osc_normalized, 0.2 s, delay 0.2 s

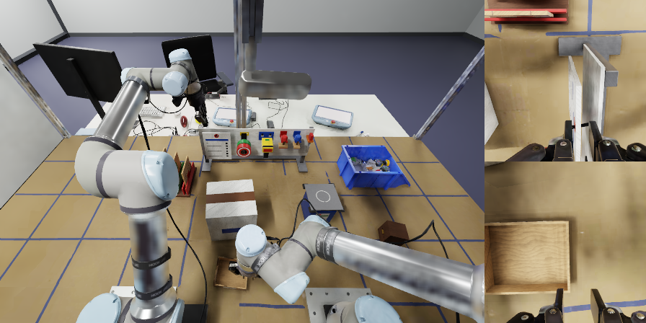R 141 -31 107, 0 0 -100, -12 -99 0, 29. L 740 170 325, 1 -17 -99, 100 0 1, 17. Camera -70 -12 926, 68 1 -73, 0 -100 0

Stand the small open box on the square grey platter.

[0.047, 0.002, -0.148, -0.002, 0.008, 0.010, 0.32, 0.000, 0.001, 0.002, 0.000, 0.000, 0.000, 0.60]
